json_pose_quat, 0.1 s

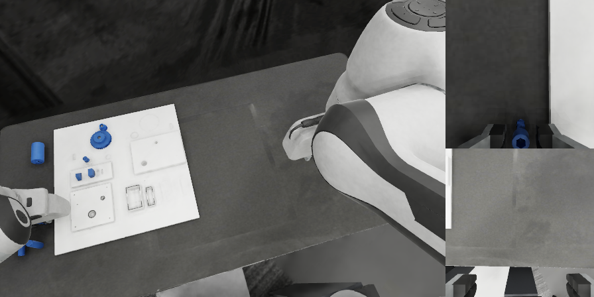R 325 -249 316, -4 -1 -100, -1 -100 1, 77. L 458 431 26, 0 0 -100, -5 -100 0, 25. Camera 167 8 790, 41 -12 -90, -30 -95 -1
{"right": {"position": [0.325, -0.249, 0.316], "rotation": [0.005, 1.000, -0.003, -0.019], "gripper": 0.077}, "left": {"position": [0.458, 0.431, 0.026], "rotation": [0.001, 1.000, -0.023, 0.001], "gripper": 0.025}}

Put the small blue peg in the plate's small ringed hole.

{"right": {"gripper": 0.078}, "left": {"position": [0.458, 0.431, 0.028], "gripper": 0.020}}
